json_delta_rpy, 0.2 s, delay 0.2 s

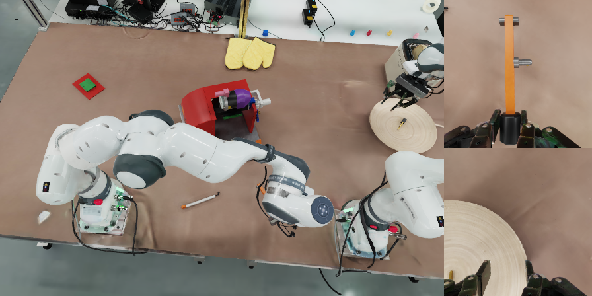R 488 -665 121, -20 26 -95, 61 79 9, 43. L -38 -180 87, 16 12 -98, 55 -83 -1, 26. Camera -283 28 1110, 44 3 -90, 9 -100 1

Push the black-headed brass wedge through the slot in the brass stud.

{"right": {"position": {"x": 2.4, "y": -22.4, "z": 0.6}, "rotation": {"roll": -2.3, "pitch": -0.2, "yaw": 0.6}, "grip": 0.52}, "left": {"position": {"x": -0.3, "y": 0.0, "z": 0.0}, "grip": 0.00}}
